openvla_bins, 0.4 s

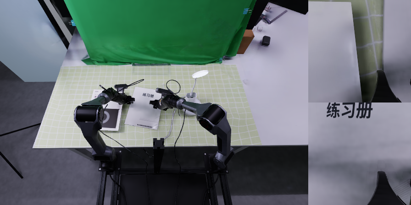R 26 25 1063, -24 18 95, 96 21 20, 34. L -162 -6 1078, 35 17 92, 94 -1 -35, 35. Camera 983, 0 -48 -88

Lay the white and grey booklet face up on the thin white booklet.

130 128 129 128 128 128 87 128 129 131 128 128 128 88
